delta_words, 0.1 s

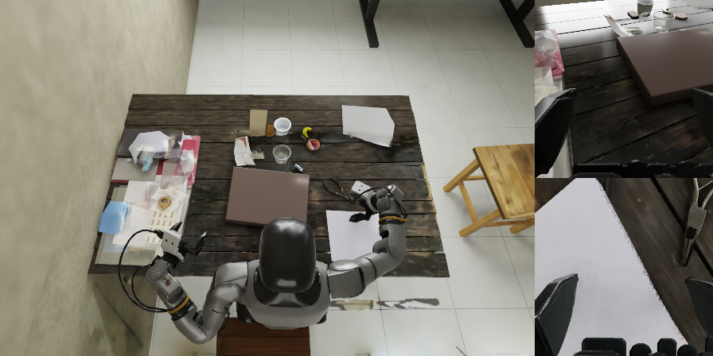R 320 1054 420, -39 92 5, 54 19 82, 80. L -224 939 313, 38 28 88, 92 -4 -39, 82. Camera 1091, 1 89 46, 100 -1 0

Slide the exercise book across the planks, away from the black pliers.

R right 2 down 9 near 8 ccw 3 tipleft 1 open 1 L right 0
